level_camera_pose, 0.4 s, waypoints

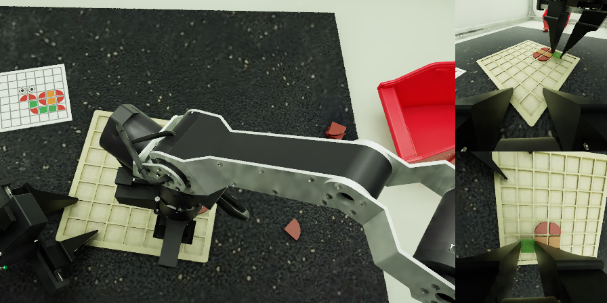R -6 663 223, -4 100 7, 15 -6 99, 24. L -141 676 222, 64 58 50, 59 5 -80, 54. Camera 691, 9 89 44, 100 -10 0
R499666306496600507515494599024 L465669306564558550559505420054

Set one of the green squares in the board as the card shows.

R498668306494599509513491599012 L462675301559567546561501421052
